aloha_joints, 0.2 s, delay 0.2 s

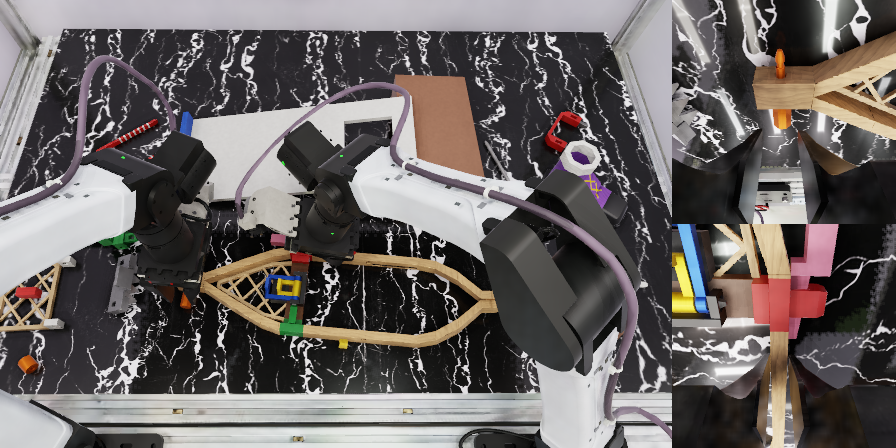R joints 43 120 87 -45 -12 -43, 291 -18 19, 0 26 -96, 100 -5 -1, 13. L joints -24 96 59 -53 -1 -18, 223 200 41, 1 1 -100, -10 -100 -1, 28. Camera -10 -11 724, 45 -1 -89, 0 -100 1
[-0.426, 1.681, 1.033, -0.926, -0.010, -0.322, 0.32, 0.746, 2.097, 1.510, -0.794, -0.206, -0.750, 0.15]

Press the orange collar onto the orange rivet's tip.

[-0.139, 1.435, 0.891, -1.018, -0.007, -0.389, 0.32, 0.742, 2.099, 1.509, -0.791, -0.199, -0.751, 0.00]
